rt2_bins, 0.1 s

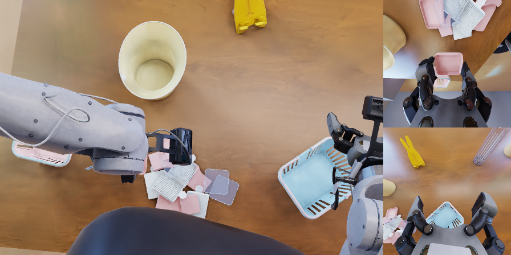R 454 -243 229, 80 13 -58, 15 -99 -1, 121. L 259 161 133, -1 5 -100, -96 -29 0, 60. Camera 195 12 1055, 17 6 -98, 30 -95 0

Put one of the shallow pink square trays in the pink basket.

0 128 128 128 128 128 128 0 130 139 128 126 126 124 170
